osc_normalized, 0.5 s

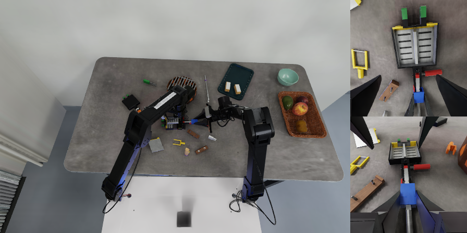R 387 -82 15, -3 86 -51, 100 2 -4, 24. L 364 8 59, -1 -6 -100, 100 -2 0, 86. Camera -126 47 979, 49 -1 -87, 1 -100 2

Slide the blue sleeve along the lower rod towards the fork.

[-0.001, 0.001, 0.002, 0.000, 0.000, 0.000, 1.00, -0.005, 0.005, -0.035, -0.003, 0.014, 0.073, -1.00]
